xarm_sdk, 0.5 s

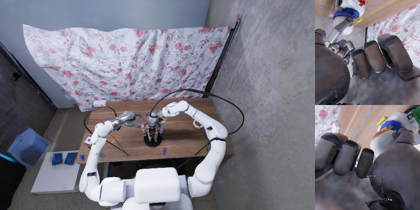R 514 13 332, 53 -2 -85, -7 -100 -2, 67, tips -53 -118 238, -56 -200 244, -20 -140 138, -1 -142 133, 16 -149 128. L 470 105 385, -4 -58 -81, 95 -27 14, 46, tips -89 135 214, -89 194 219, -43 152 124, -25 150 119, -8 162 111. Camera -118 13 1284, 65 -4 -76, -6 -100 1
right.set_servo_cartesian([514.1, 12.8, 332.2, -178.6, -31.7, -5.0])
right.set_gripper_position(606)
right.move_thumb(-52.9, -117.7, 238.5)
right.move_index(-55.9, -199.9, 243.6)
right.move_middle(-19.6, -140.0, 138.0)
right.move_ring(-0.9, -141.8, 133.2)
right.move_little(16.1, -149.3, 128.0)
left.set_servo_cartesian([469.5, 104.8, 385.4, 170.4, 34.5, 69.0])
left.set_gripper_position(416)
left.move_thumb(-88.9, 134.7, 213.7)
left.move_index(-88.9, 194.3, 218.8)
left.move_middle(-42.9, 152.4, 124.0)
left.move_ring(-25.0, 150.0, 118.6)
left.move_little(-8.5, 161.7, 111.4)

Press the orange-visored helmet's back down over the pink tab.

right.set_servo_cartesian([516.1, 11.7, 330.6, -178.5, -32.1, -5.3])
right.set_gripper_position(226)
right.move_thumb(-53.0, -117.4, 238.4)
left.set_servo_cartesian([469.5, 104.8, 385.4, 170.5, 34.5, 69.1])
left.set_gripper_position(426)
left.move_thumb(-88.7, 135.4, 213.7)
left.move_index(-88.6, 193.7, 218.8)
left.move_middle(-42.8, 152.4, 124.1)
